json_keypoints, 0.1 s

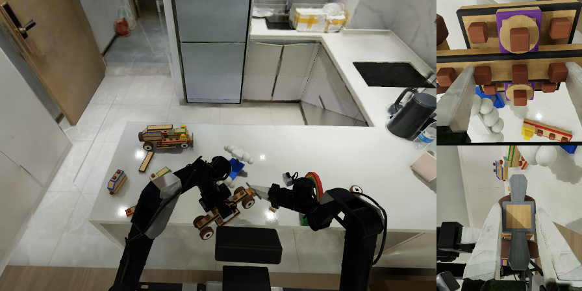R 367 -83 157, 44 85 -29, -6 -30 -95, 30. L 288 49 167, -5 -29 -96, -56 80 -21, 77. Camera -76 50 957, 64 2 -77, 4 -100 1
{"right": {"points": [314.4, -185.4, 192.7, 368.3, -75.9, 181.4, 365.4, -90.9, 133.6]}, "left": {"points": [294.1, 83.8, 281.7, 260.8, 87.6, 156.6, 315.6, 10.0, 177.5]}}

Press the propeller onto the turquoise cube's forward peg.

{"right": {"points": [302.3, -172.2, 185.3, 345.9, -63.5, 157.1, 344.2, -69.6, 138.1]}, "left": {"points": [302.4, 74.8, 292.7, 291.0, 50.6, 172.4, 321.2, 7.4, 191.2]}}
